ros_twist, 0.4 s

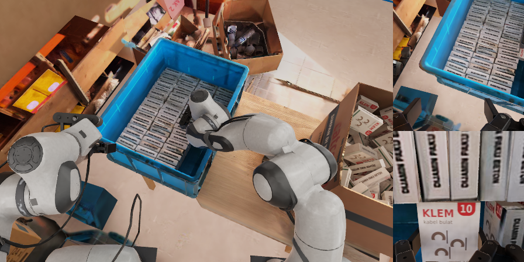R 579 9 48, 3 -11 -99, 94 -34 7, 76. L 348 364 391, 47 0 -88, -1 -100 -1, 88. Camera 21 27 1152, 47 2 -88, 7 -100 1

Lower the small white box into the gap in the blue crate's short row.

right_twist: {linear: {x: 0.001, y: 0.000, z: 0.001}, angular: {x: 0.00, y: 0.00, z: 0.00}}
right_gripper: {position: 0.036}
left_twist: {linear: {x: 0.000, y: 0.000, z: 0.000}, angular: {x: 0.00, y: 0.00, z: 0.00}}
left_gripper: {position: 0.088}
